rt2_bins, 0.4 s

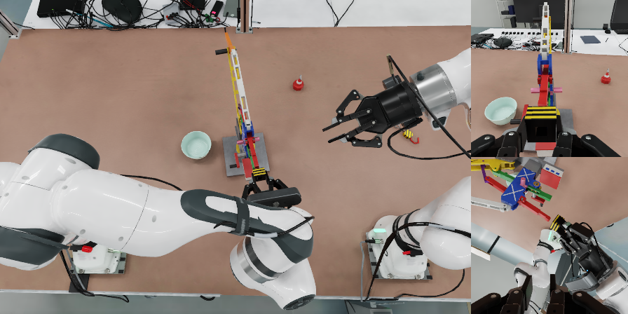R 168 -188 486, -17 80 -58, -83 -43 -35, 26. L 130 -37 288, 88 18 -43, 19 -98 -2, 35. Camera -124 9 1060, 38 3 -93, 2 -100 -3

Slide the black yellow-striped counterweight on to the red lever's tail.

0 128 128 128 128 128 128 181 128 128 128 128 128 128 254
